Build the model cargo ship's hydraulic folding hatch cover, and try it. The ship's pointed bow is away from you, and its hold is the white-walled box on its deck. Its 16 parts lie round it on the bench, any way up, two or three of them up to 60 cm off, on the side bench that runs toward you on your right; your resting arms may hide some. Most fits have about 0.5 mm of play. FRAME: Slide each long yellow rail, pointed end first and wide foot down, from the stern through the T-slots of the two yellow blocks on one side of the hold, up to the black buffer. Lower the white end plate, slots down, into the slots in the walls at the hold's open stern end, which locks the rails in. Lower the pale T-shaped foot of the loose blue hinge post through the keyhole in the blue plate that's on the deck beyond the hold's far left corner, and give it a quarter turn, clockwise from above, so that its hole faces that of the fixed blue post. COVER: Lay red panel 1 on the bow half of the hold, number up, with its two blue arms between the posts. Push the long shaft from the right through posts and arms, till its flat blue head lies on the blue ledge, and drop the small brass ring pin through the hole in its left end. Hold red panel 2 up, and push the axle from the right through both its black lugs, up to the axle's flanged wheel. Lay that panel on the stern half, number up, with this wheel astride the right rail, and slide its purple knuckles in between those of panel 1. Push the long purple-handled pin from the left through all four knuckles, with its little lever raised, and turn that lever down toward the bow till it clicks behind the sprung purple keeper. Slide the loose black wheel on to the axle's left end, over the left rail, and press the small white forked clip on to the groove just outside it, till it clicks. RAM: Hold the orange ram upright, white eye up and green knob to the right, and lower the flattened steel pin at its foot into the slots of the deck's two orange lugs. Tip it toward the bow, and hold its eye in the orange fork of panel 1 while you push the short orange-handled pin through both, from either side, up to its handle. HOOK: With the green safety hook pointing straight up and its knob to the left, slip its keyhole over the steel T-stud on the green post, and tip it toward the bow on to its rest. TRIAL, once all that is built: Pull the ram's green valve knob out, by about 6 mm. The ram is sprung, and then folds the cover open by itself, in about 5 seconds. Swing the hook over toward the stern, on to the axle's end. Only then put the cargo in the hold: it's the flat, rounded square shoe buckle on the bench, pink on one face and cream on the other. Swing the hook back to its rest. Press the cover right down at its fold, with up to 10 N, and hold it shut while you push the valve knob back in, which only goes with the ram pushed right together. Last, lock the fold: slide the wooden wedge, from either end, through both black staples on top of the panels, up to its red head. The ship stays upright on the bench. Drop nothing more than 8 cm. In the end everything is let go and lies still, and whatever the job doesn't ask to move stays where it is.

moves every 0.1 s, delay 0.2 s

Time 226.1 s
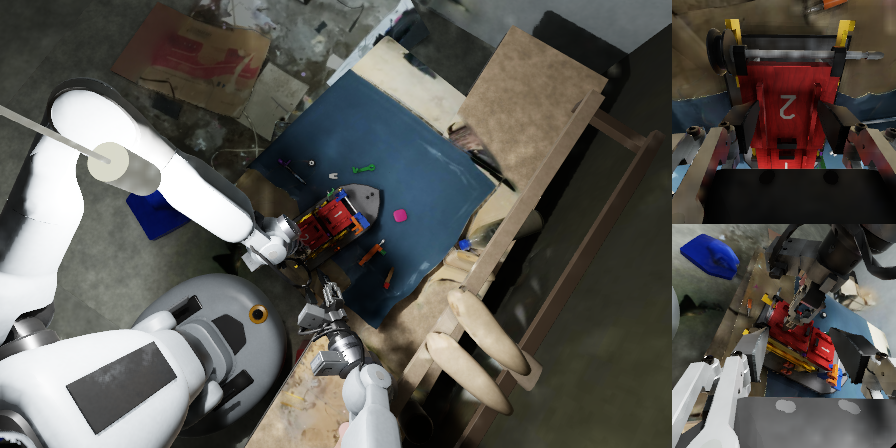C583 R478721248460556573554451568059e505600147 L471753274513599511441499580055e405618306

R503508499497516510500e507519477 Le497503503
R504507500498516511500 Le497503503
R504507499498515511500
R506509498497515510500
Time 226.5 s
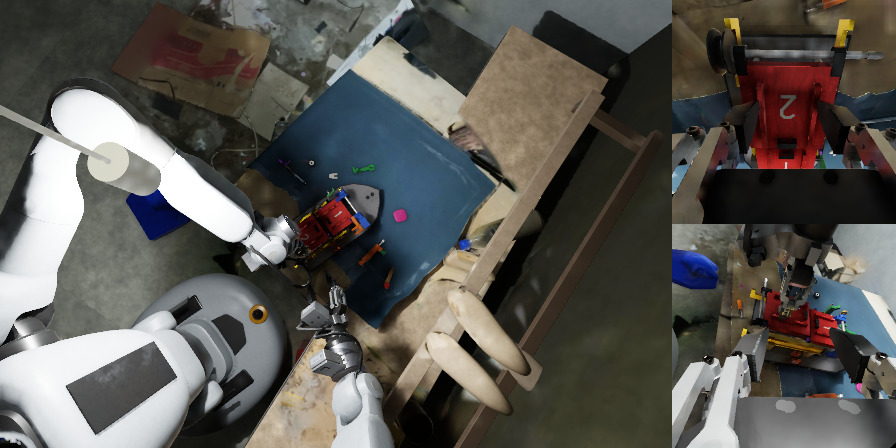C583 R481724249471554579576463554059e507606142 L471753274513599511441499580055e405618306

R505509498498516510500
R504509498498516510500e503515488
R504511496498515511500
R505509498499515511500
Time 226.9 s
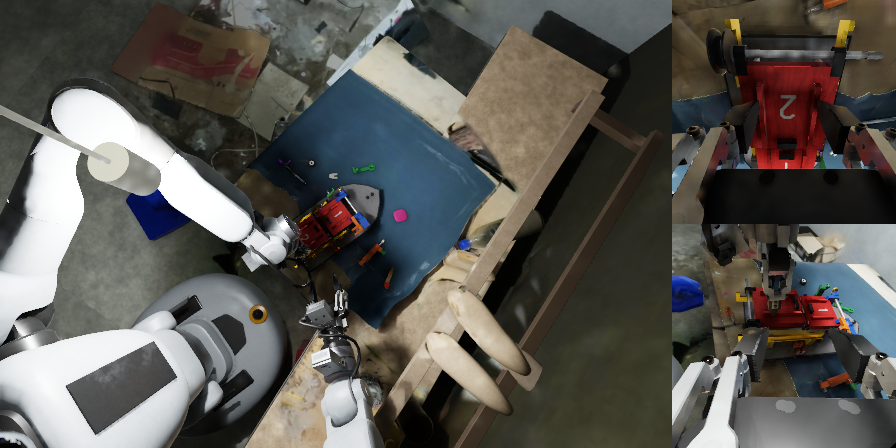C583 R485729248483554582591477535059e508610138 L471753274513599511441499580055e405619306

R506511497498516511500
R505512496498515511500
R500519495499513509500
R496523495499510507500
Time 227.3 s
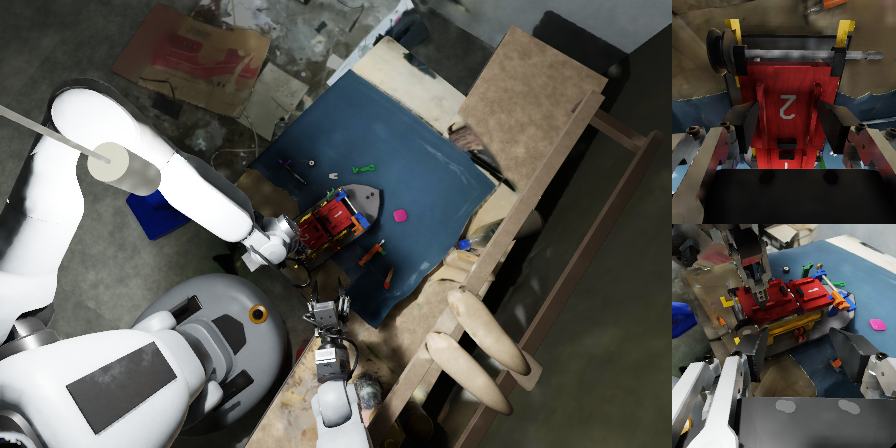C583 R489733246493555584599493513059e510617135 L471753274513599511441499580055e405619306

R494516497499505505500
R496512501
R498513502
R497515500
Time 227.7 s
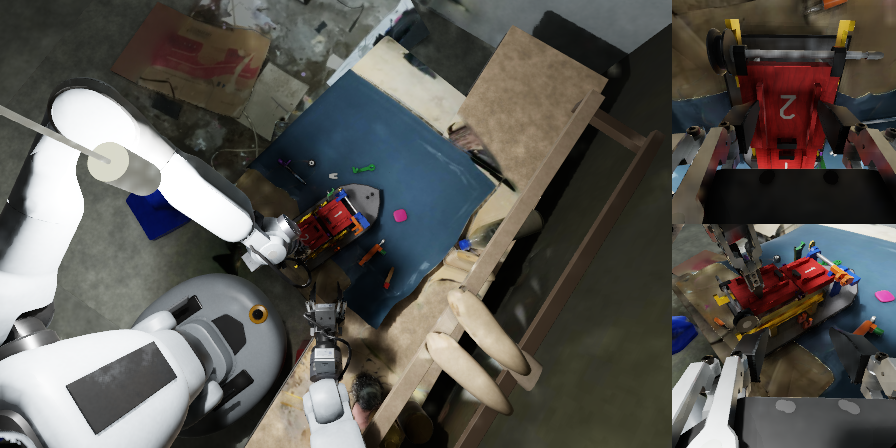C583 R488740245498555583600499503059e511623136 L471753274513599511441499580055e405619306

R498512501
R499509501
R499508501
R499507501e501511498
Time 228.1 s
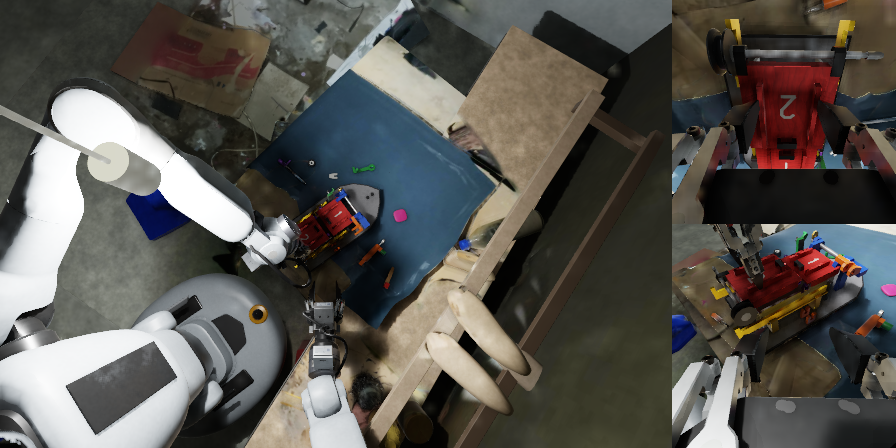C583 R486745245497555583600499503059e512627139 L471753274513599511441499580055e405619306

R499507502e501511497
R500507501
R501505500
R500502500
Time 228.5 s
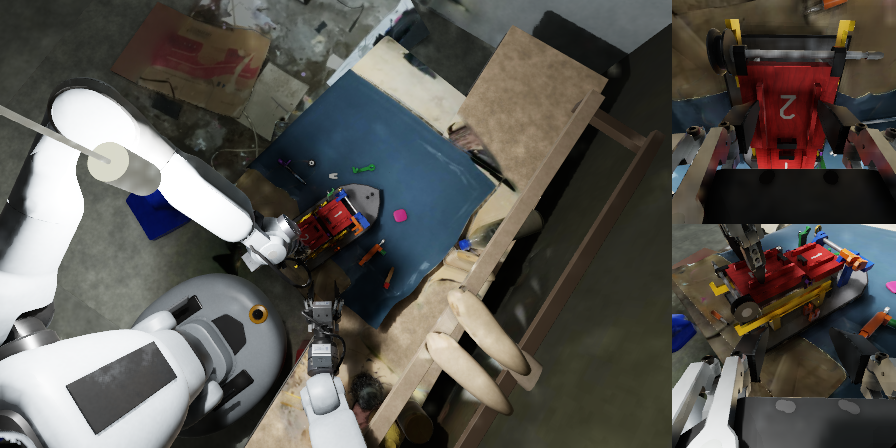C583 R486748245497555583600499503059e512630139 L471753274513599511441499580055e405619306

hold
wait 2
L500503500
L499506501499500499490
L500507501
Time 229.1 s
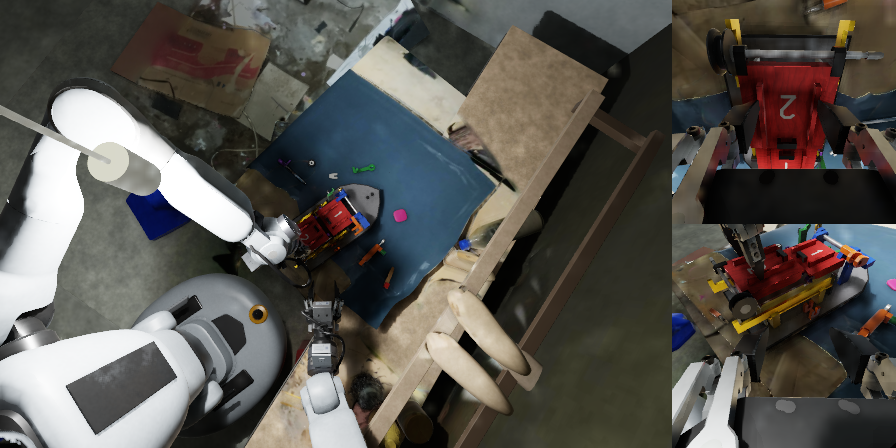C583 R486749245497555583600499503059e512631139 L471753274513599511441499580055e405619306

L499507501
L501506500
L501506500
L501504500
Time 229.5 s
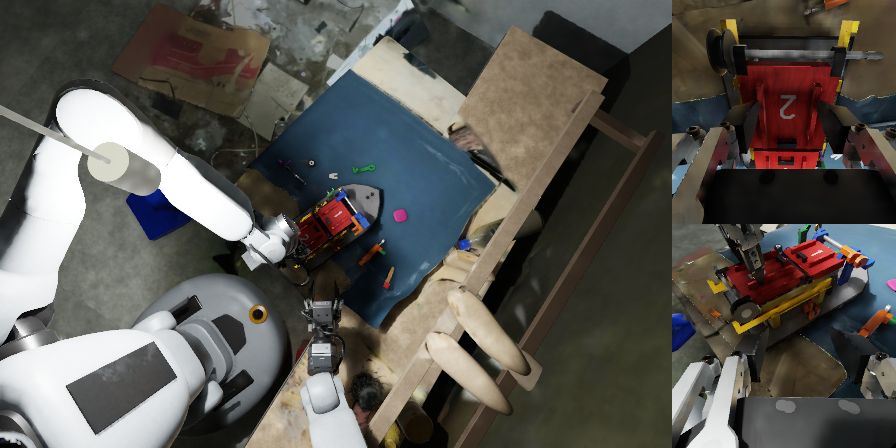C583 R486749245498555583600499503059e512631139 L471756275513599510441500580055e405620307

hold
hold
hold
hold
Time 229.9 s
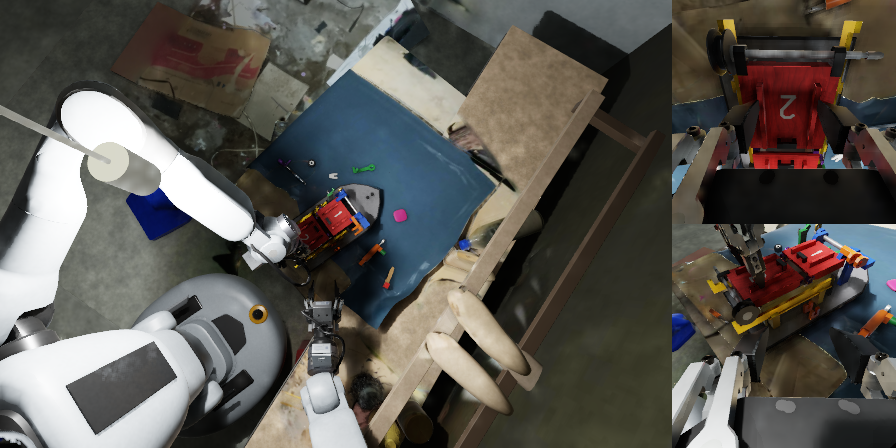C583 R486749245498555583600499503059e512631139 L471757275513599510441500580055e405621307

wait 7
L501500500
L502500501
L502500502
L502500502
L503500502
L505500503
L505500503
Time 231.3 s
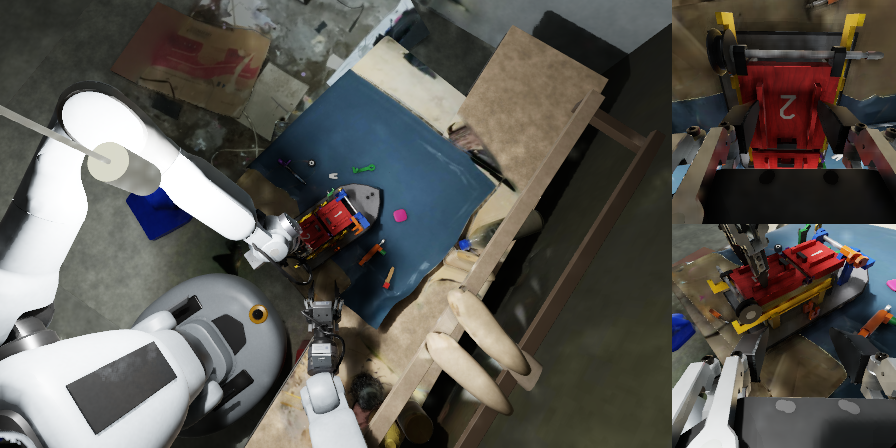C583 R486749245498555583600499503059e512631139 L472757275513599510441500580055e406621307

L505500503
L503500501
hold
hold
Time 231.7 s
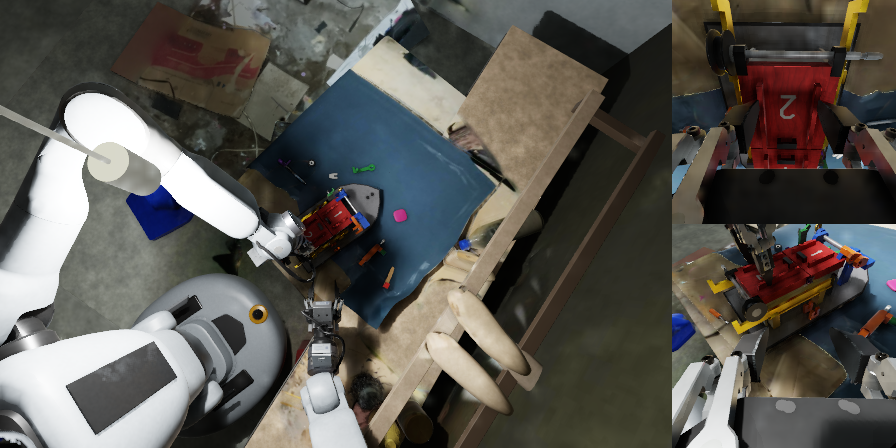C583 R486749245498555583600499503059e512631139 L474757277513599510440500580055e406622306

hold
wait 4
L500500500501500500514
L500500500501500500509
L499500500500500500506
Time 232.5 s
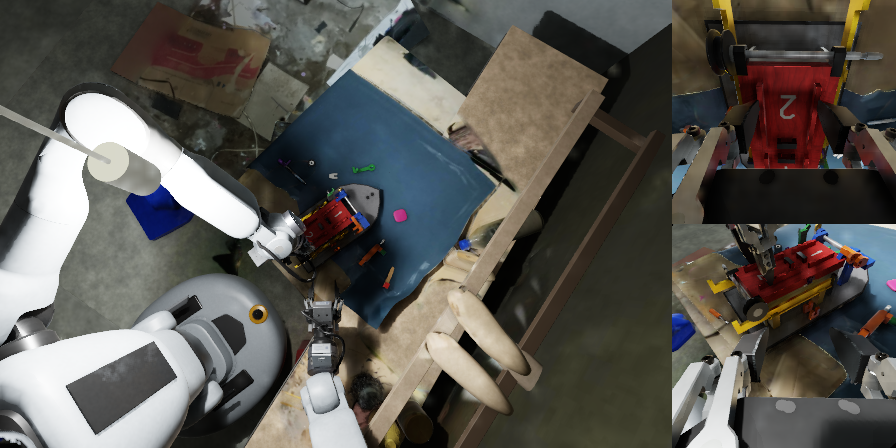C583 R486749245498555583600499503059e512631139 L474757277514599510441500580055e406622306

hold
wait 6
R492491503499502500500 L498487499
R484482506498505500500 L497474498
R472487515498504501460 L497477504498496500500
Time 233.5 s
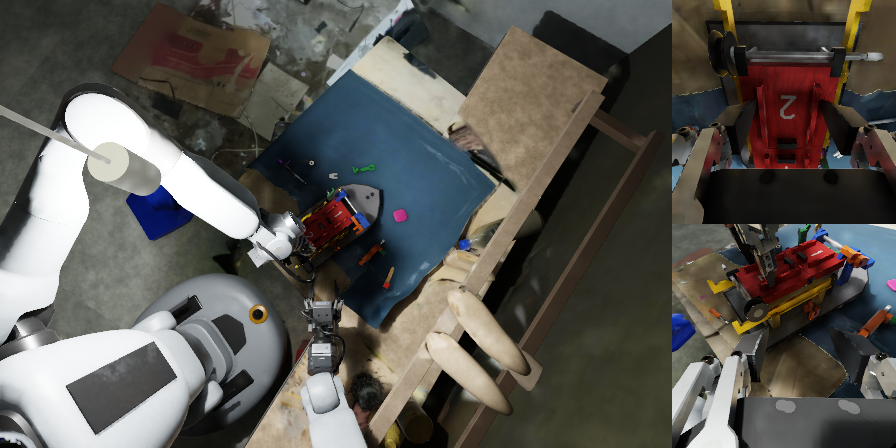C583 R486748245500556583600499501059e512631141 L473756276513599510441500580063e405620307

R468499520498503501460 L496488509496492500500
R467507522498503501460 L494495514495490500500
R468511522498503502471 L496497516495490500468
R470514522498503501483 L496500517494489500468
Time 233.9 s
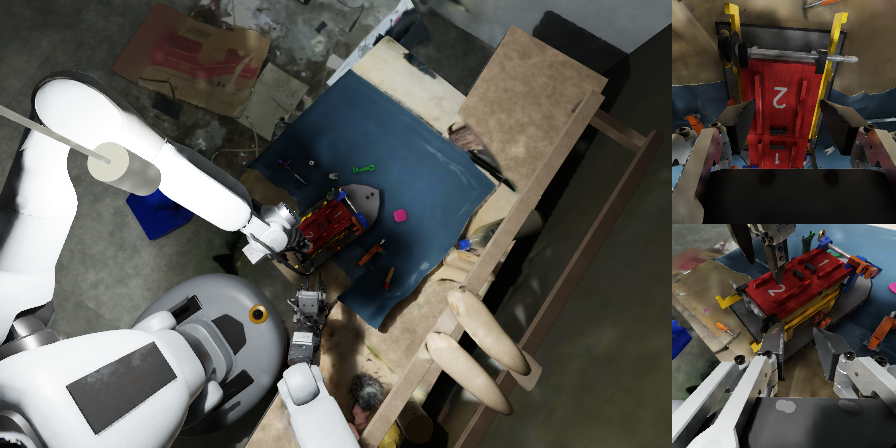C583 R476746253506558581600499494018e512634149 L471749279512599506433503575063e399618309

R474515523498504500500 L496502518494489500478
R479521521498504501500 L494505519493488500494
R485526520498504501500 L493506520493487500500
R492524515498504500500 L494505518494489501500
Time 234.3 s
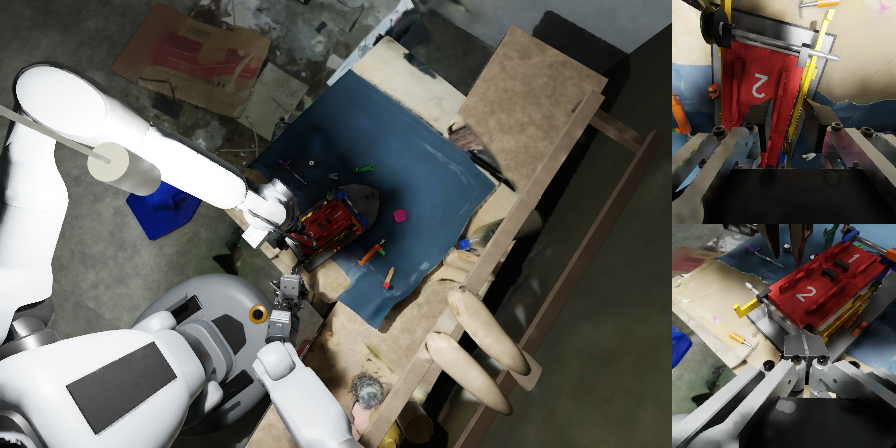C583 R465752262509560579599500489000e511643163 L468750286512599498423510562032e392619313

R496512508 L494505519493488501500
R500504502 L494506523492485500500
L492507527491484500500
L491507526491484501500
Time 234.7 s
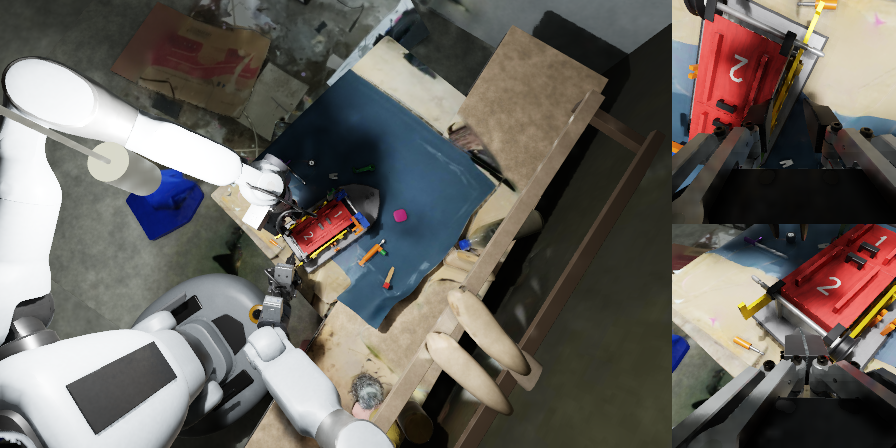C583 R463759265512562578599500485000e508650170 L465752294512599490412515545031e384623316

L492507528491483501500
L492507527491483500500
L492508528491483500500
L492508527491483501500
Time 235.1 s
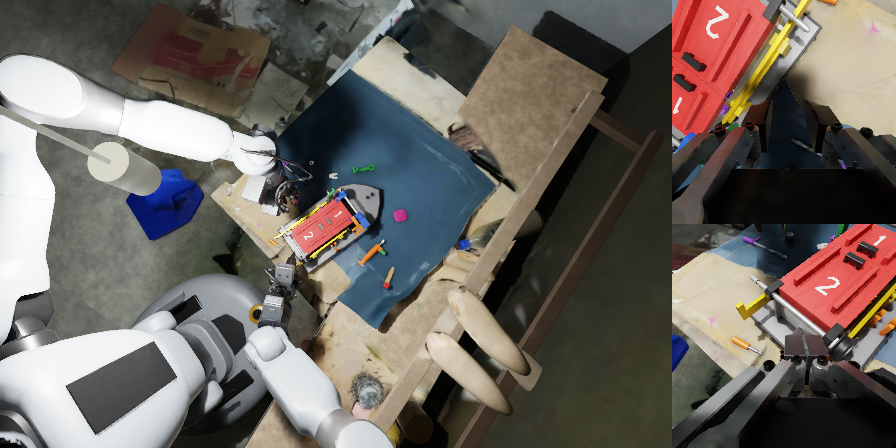C583 R463759265512562578599500485000e508650170 L460755303515597479404519521031e376627319

L492507528491483501500
L491507528492484501500
L491508529492484501500
L492508527491483500500
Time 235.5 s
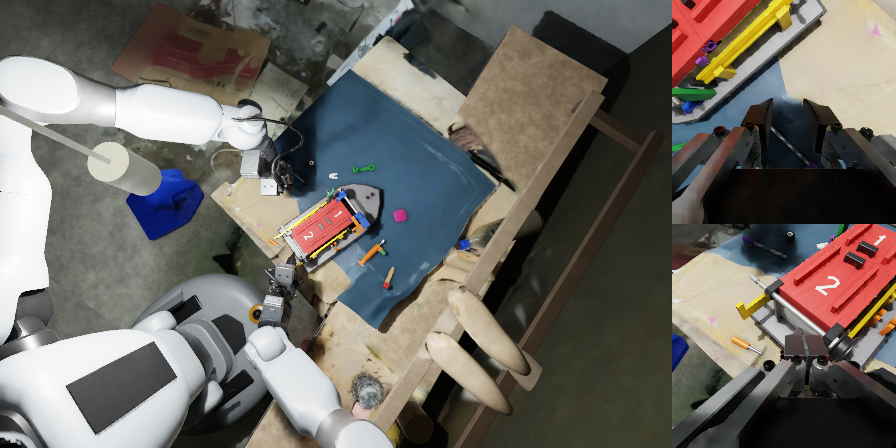C583 R463759265512562578599500485000e508650170 L456759313520593470402520495031e370632320

L491509529491483501500
L490509528491484501500
L491508529492484501500
L490509529492483501500
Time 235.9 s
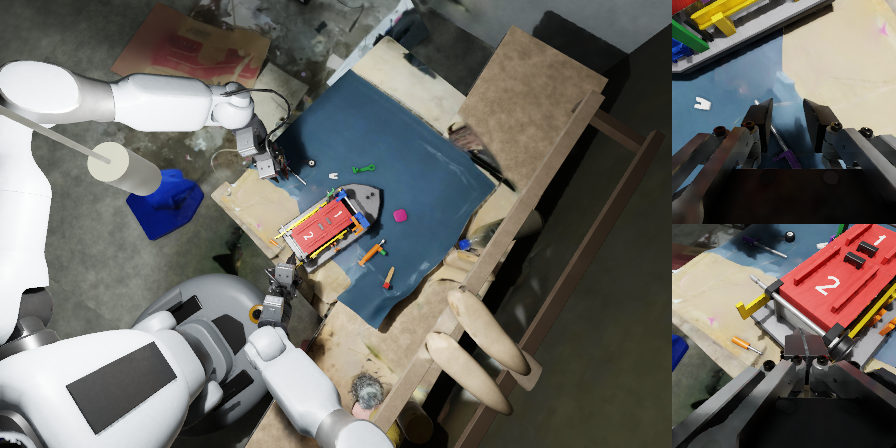C583 R463759265512562578599500485000e508650170 L452762322528588462406517470031e366637320

L491509529491483501500
L490509528491484501500
L493506520496491501500
L494506517496492501500e495513499
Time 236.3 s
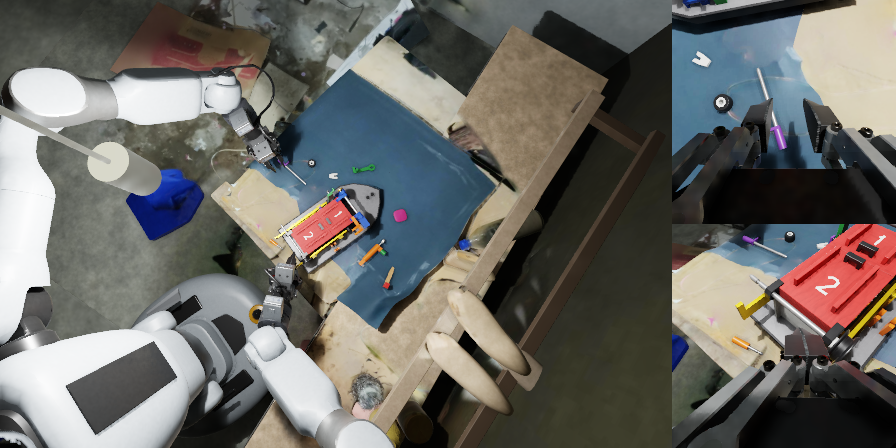C583 R463759265512562578599500485000e508650170 L448765332537583458416510446031e364643320

L497505515494490500500e495516499
L493507517495489501500
L495504512497494501500
L498503508498495500500
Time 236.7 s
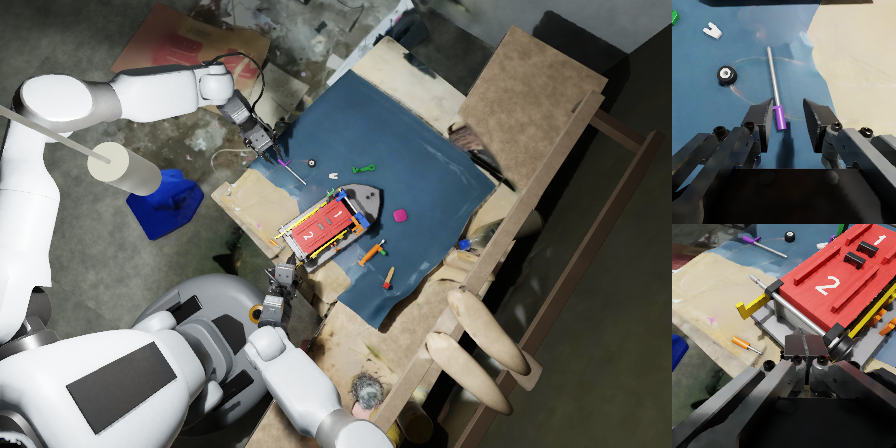C583 R463759265512562578599500485000e508650170 L446768337541580457424505436031e363649320

L499505507497495500500
L498506507497495500500
L498505508498495500500
L499504506497495500500
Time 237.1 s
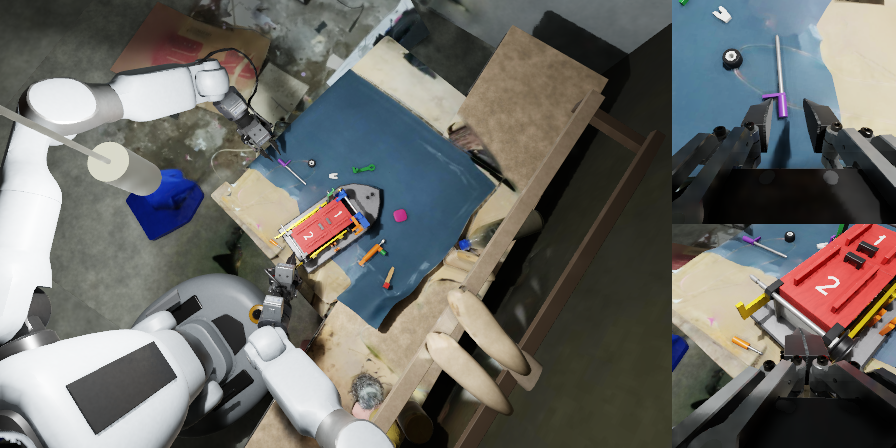C583 R463759265512562578599500485000e508650170 L445769340544579457428502430031e363651320

L498505505497495501500
L499505505498496501500
L501502502
hold
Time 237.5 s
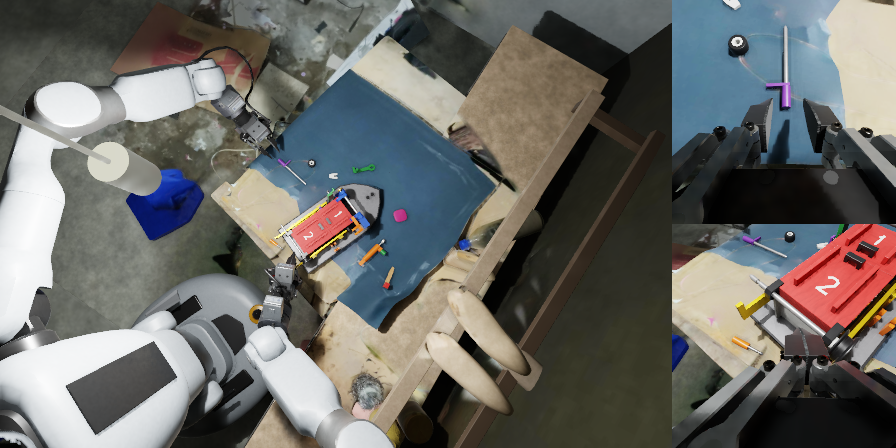C583 R463759265512562578599500485000e508650170 L444771342547577457433499426031e363654319

hold
hold
L501503499
L501505498500500499500
L501505498
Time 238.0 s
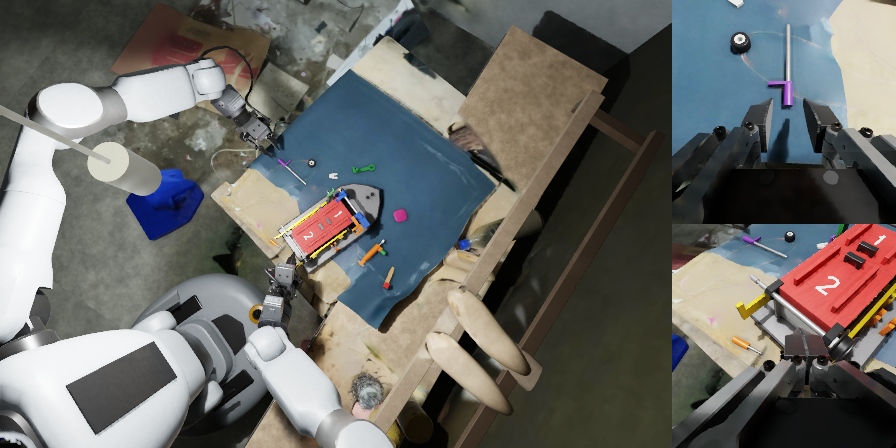C583 R463759265512562578599500485000e508650170 L444771342547577457434499425031e364655319

L502506499501500499500
L503506499
L501506499
L501506499501501499500
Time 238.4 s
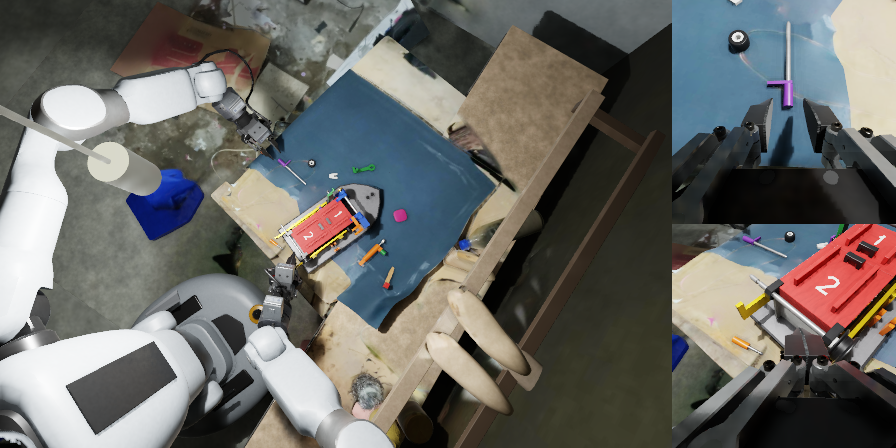C583 R463759265512562578599500485000e508650170 L445774341548577458433501425031e364656319

L501507499
L501506499
L502505499501500499500
L503505499e497507499
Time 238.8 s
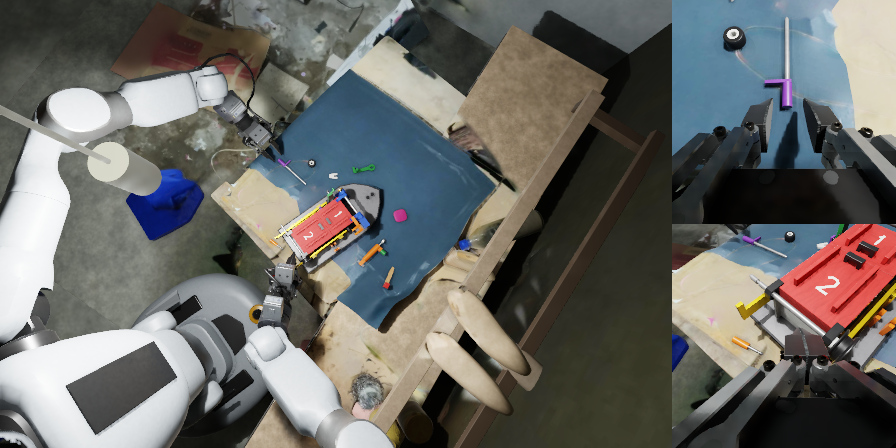C583 R463759265512562578599500485000e508650170 L445776341548577458433501426031e365658318

L502505497e497507498
L502505498
L502506499
L502505498
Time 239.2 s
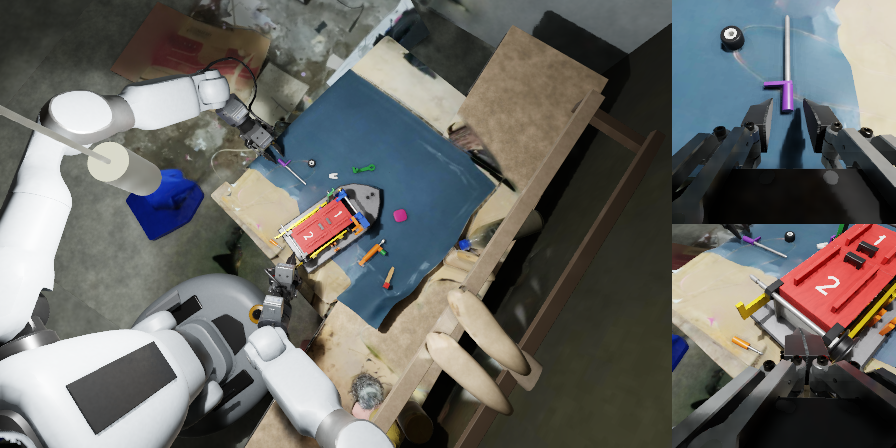C583 R463759265512562578599500485000e508650170 L446778340549576458433503426031e365660318

L503504498
L504505498
L504505498
L502502499500500499469
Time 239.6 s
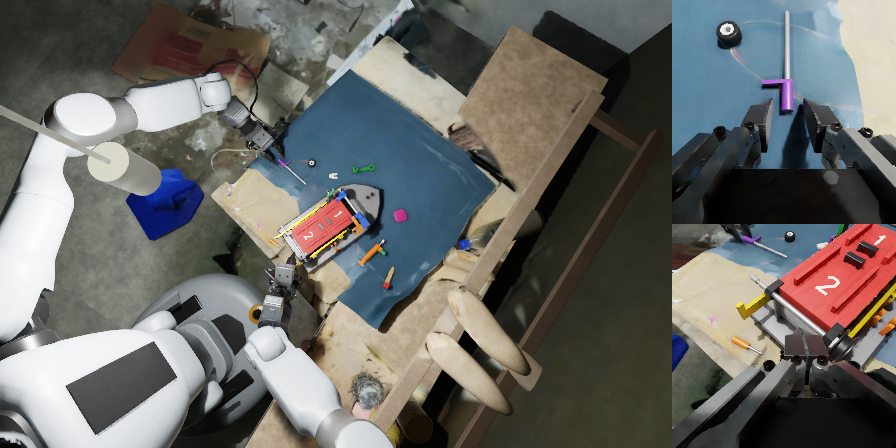C583 R463759265512562578599500485000e508650170 L447780339549577458433503426031e366661318

L500501500500500500469
L500500500500500500480
L500500501500499500490
L500500501500499500491
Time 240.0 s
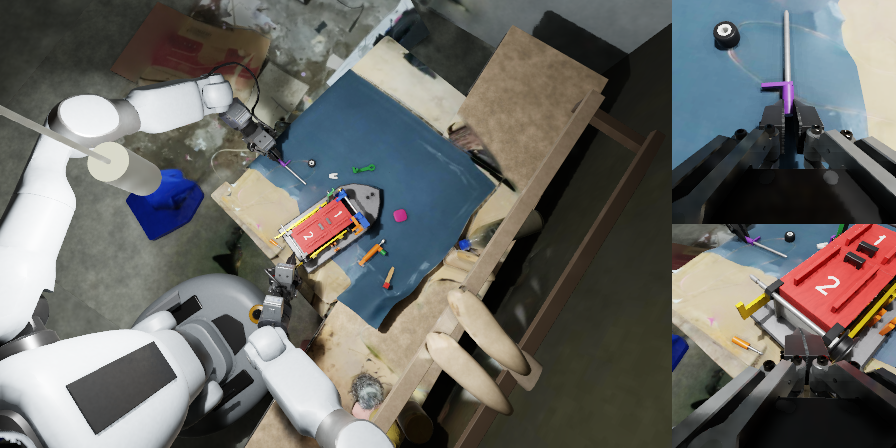C583 R463759265512562578599500485000e508650170 L448781339549576458433503426011e367661317

L500500501500500500490
hold
hold
hold
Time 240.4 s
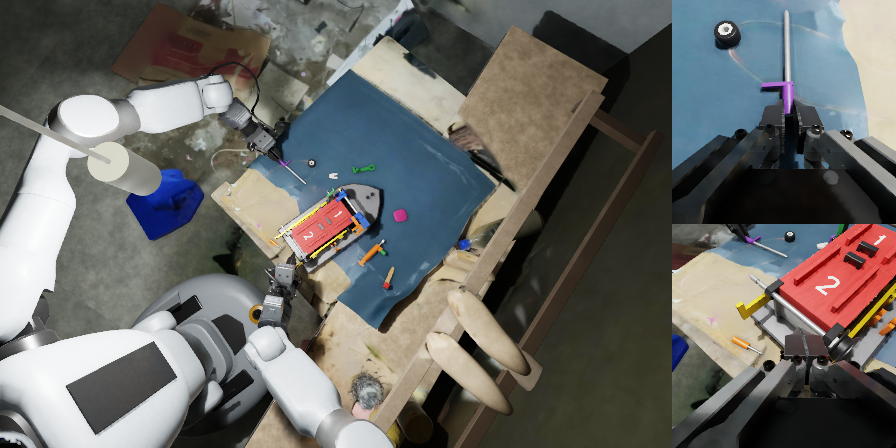C583 R463759265512562578599500485000e508650170 L447781339549576458433503426011e366661318

hold
L500489499502500498490
L500477500503501497491
L503476496507502492490
L508482490510503487490
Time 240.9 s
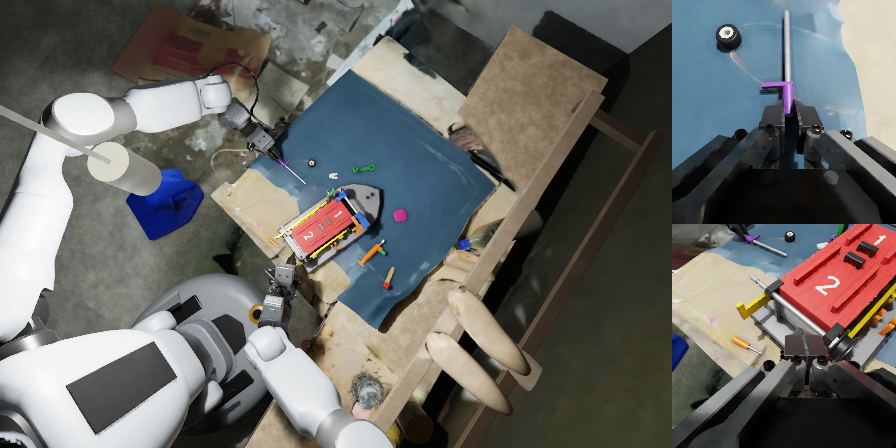C583 R463759265512562578599500485000e508650170 L447777340550577460433506426011e362658318

L506487481509504487490
L508488481510504487490
L509487482511504486490
L508488482510504486490e474500496
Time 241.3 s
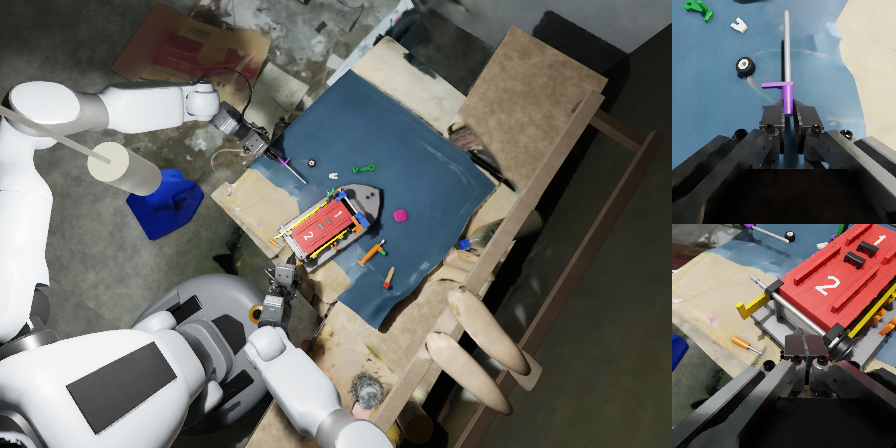C583 R463759265512562578599500485000e508650170 L451771337563572470433530432011e352653319

L508489482510504487490e477503496
L509489482510503487491
L508490482510503487491
L508490483510504487491
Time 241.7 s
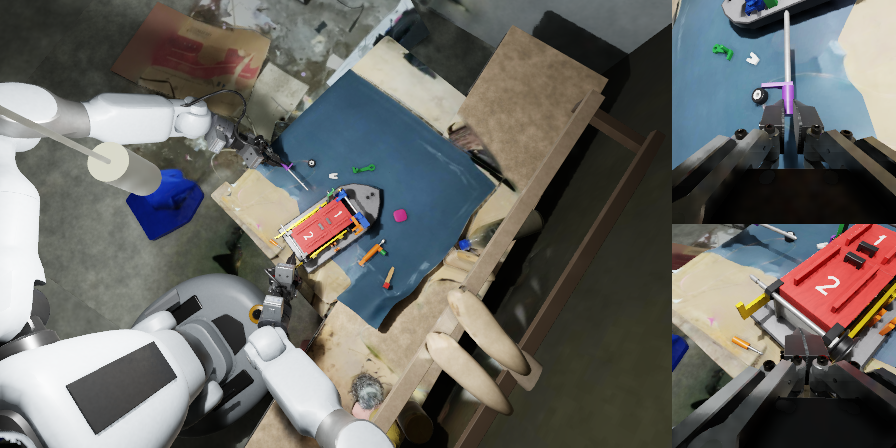C583 R463759265512562578599500485000e508650170 L455766332575563478438554443011e343652318

L507491484511503487490
L508491485511503487491
L503496489505502492491
L503497492504501493490
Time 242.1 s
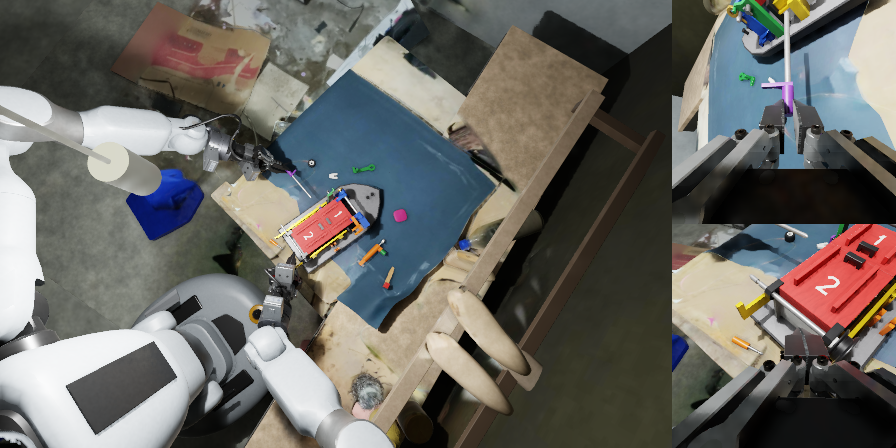C583 R463759265512562578599500485000e508650170 L459762326585551483448574457011e340654317

L506495492507502492491
L505497490506502493491
L504497493504501495490
L503499494504501496490
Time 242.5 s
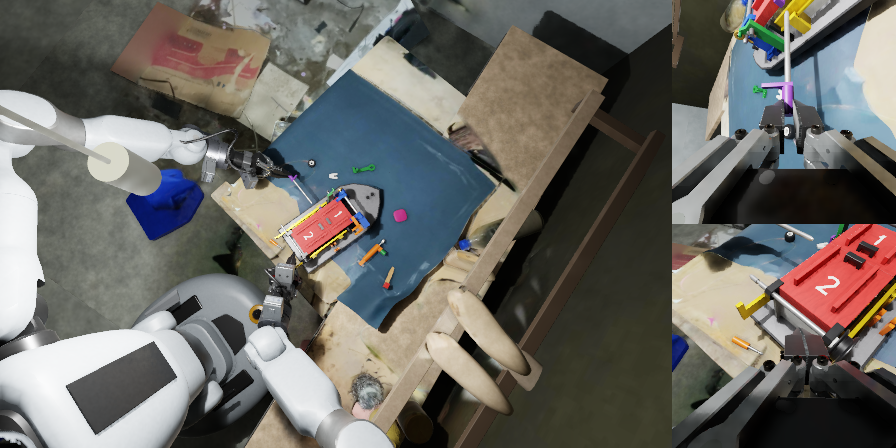C583 R463759265512562578599500485000e508650170 L461760323589543485455582464011e340656316

L504499494505502494491
L504500493505502494491
L503502495505501494491
L503501496504501495491
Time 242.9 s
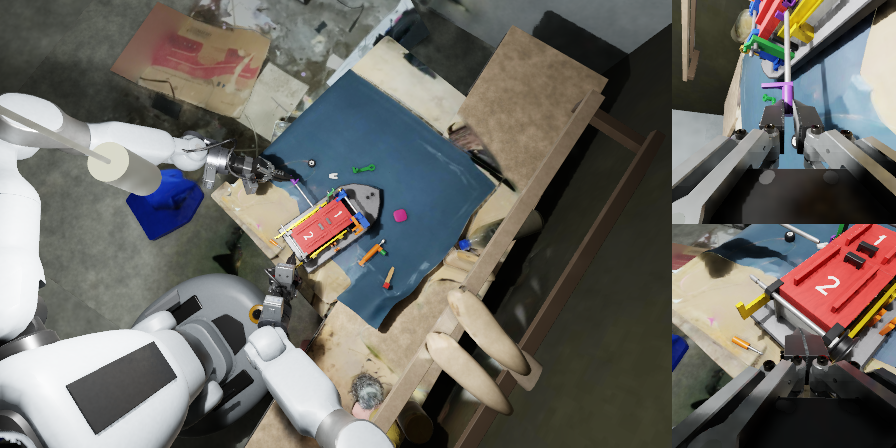C583 R463759265512562578599500485000e508650170 L462760321592537486460587471011e341658316

L501501498
hold
hold
hold
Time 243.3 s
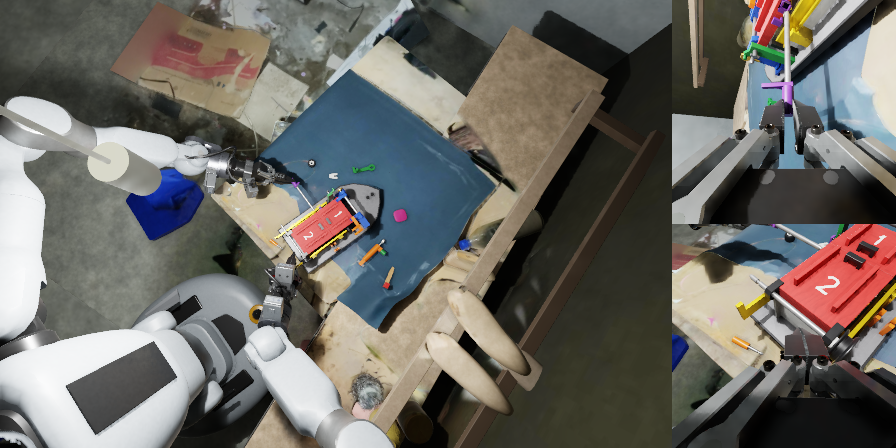C583 R463759265512562578599500485000e509650170 L463760320593534486463589474011e342660316

hold
R503500500
R506500501
R507500501
R506499501
R505500501
